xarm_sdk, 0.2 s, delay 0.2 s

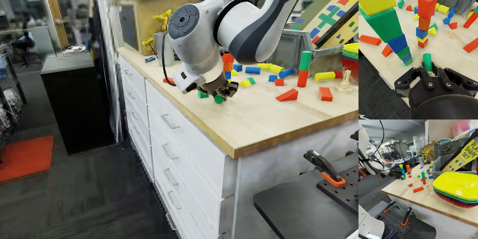R 486 181 20, 44 -55 -71, -78 -62 0, 29. Camera -91 565 300, 82 -33 -46, -40 -91 -6
arm.set_servo_cartesian([486.4, 181.1, 19.8, -179.8, -44.8, -51.8])
arm.set_gripper_position(279)

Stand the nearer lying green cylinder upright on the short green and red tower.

arm.set_servo_cartesian([465.4, 180.5, 96.6, -154.6, -42.1, -87.3])
arm.set_gripper_position(3)
